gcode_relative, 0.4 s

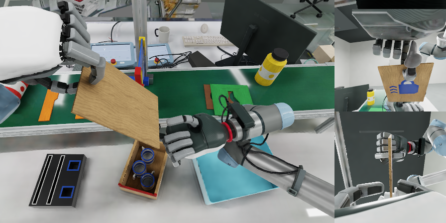R 411 -10 431, -2 64 76, -3 76 -64, 19, tips -26 102 205, -24 139 208, -33 93 138, -54 91 136, -77 93 132. L 409 116 574, 1 -60 -80, 3 -80 60, 3, tips 4 119 189, 7 138 191, 21 107 130, 41 110 127, 63 116 119. Camera 182 11 825, 56 -6 -83, -4 -100 5

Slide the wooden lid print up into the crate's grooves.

T1 G91 G1 X-0.1 Y0.3 Z0.0 A0.0 B-0.1 C0.1 S96.5
T1 M100 (thumb) -2.2 -29.8 10.0
T1 M100 (index) -4.2 29.6 6.8
T2 G91 G1 X0.0 Y0.0 Z0.0 A0.0 B0.0 C0.0 S0.0
